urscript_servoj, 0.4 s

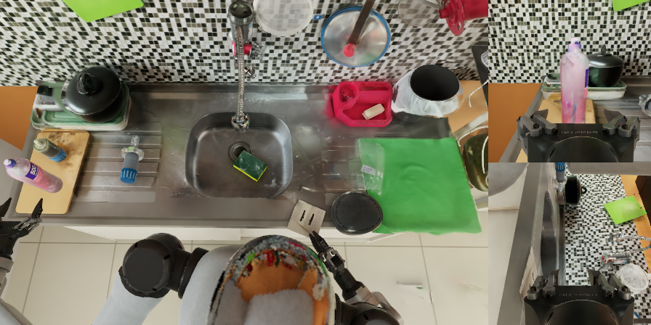R joints -151 30 43 130 -71 9 43, 199 -127 199, 63 77 -3, 5 0 100, 45. L joints 141 -78 -108 -86 -60 -1 59, 36 733 244, 92 28 -26, 29 -96 0, 93. Camera 26 38 1139, 34 11 -94, 30 -95 0
servoj([-2.6341, 0.5263, 0.7444, 2.2627, -1.2447, 0.1557, 0.7455]) # right
rq_move(141) # right
servoj([2.4568, -1.3618, -1.8922, -1.4955, -1.0472, -0.0215, 1.0245]) # left
rq_move(22) # left

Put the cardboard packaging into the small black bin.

servoj([-2.4482, 0.7168, 0.3943, 2.0499, -1.4325, -0.0202, 0.8440]) # right
rq_move(145) # right
